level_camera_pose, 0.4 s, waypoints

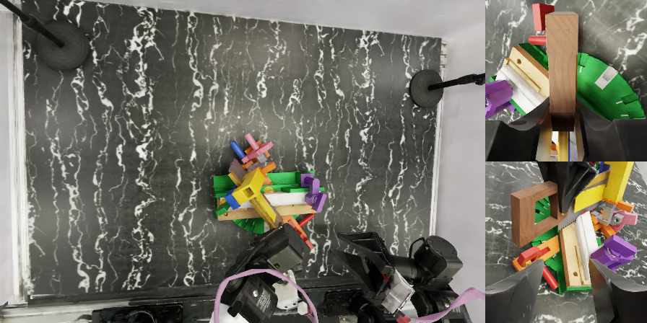R 334 578 -241, -97 15 19, 11 -45 89, 49. L 206 622 -219, 63 75 -18, -72 48 -50, 18. Camera 723, 18 98 -7, 98 -18 0
R583645190403515519511455589049 L552655195563575482428548450018

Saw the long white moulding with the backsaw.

R583644190403516519511456589048 L554655190565573478428549450000
